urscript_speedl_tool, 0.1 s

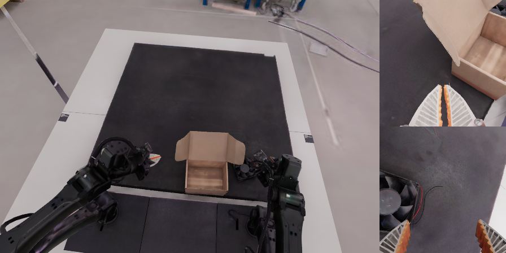R 316 732 292, 10 69 72, 79 -49 36, 57. L -103 685 292, 71 52 47, 54 2 -84, 3. Camera 885, 2 85 53, 100 -3 0

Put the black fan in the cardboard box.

speedl(in_tool([-0.016, -0.022, -0.032, 0.60, -0.24, -0.75]), a=5) # right
rq_move(125) # right
speedl(in_tool([0.034, 0.045, 0.014, -0.23, 0.00, 0.13]), a=5) # left
rq_move(255) # left
